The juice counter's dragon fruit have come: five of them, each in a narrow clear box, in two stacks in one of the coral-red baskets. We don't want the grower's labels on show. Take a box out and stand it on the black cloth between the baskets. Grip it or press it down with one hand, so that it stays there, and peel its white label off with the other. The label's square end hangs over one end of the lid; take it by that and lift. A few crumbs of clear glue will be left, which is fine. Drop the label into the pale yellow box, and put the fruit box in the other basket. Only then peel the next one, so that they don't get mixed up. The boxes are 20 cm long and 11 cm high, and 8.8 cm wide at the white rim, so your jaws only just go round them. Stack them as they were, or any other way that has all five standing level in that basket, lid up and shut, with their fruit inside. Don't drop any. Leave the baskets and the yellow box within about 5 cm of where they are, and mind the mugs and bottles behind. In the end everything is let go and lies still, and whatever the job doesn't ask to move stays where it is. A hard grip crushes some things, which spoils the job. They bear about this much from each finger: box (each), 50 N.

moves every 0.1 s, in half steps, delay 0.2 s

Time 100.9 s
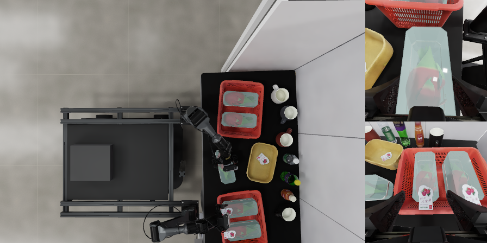C589 R559961122569572508511501401098 L557981188509584446402498480099

hold
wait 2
L500500500500500500492
L500500500500500500492
L500500500500500500485
L500500500500500500485
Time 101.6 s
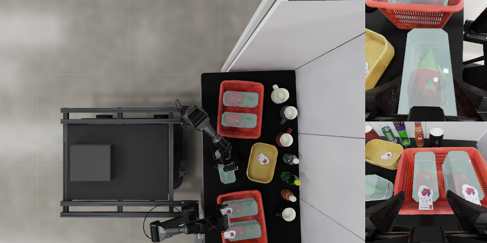C589 R559961122569572508511501401098 L558981188510583445402498480093

L500500500500500500485
L500500500500500500492
L500500500500500500492
L500468500500496500492
L502436500500492500490
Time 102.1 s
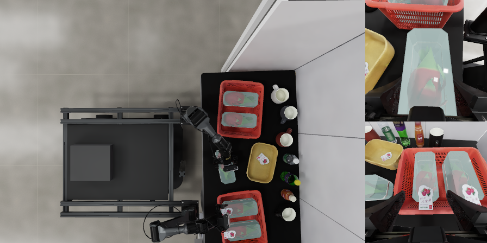C589 R559961122569572508511501401098 L558981188510583445402498480085

L502400508498482500490
L504372518496474500490
L506376532494470498490
L508390544496472500490
L510408552496474500490
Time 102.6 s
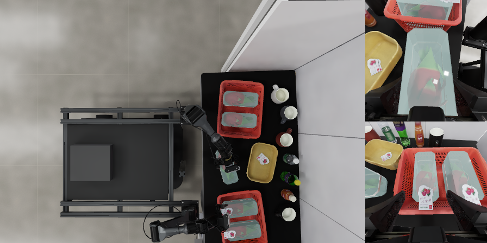C589 R559961122569572508511501401098 L559968190515584448404499471085

L512416558496476500490
L516424566496476498490
L516428570496474496490
L518442576496474496490
L518452580496472496490
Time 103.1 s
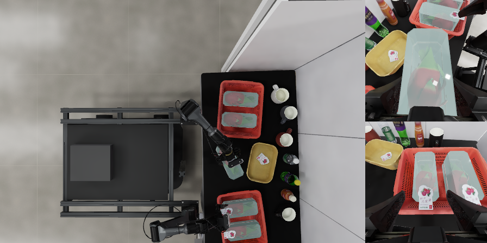C589 R559961122569572508511501401098 L561953200522585452410499456085

L520466584496470498490
L518476586496470498490
L516486588496470498490
L514490588498472498490
L512490586498472498490
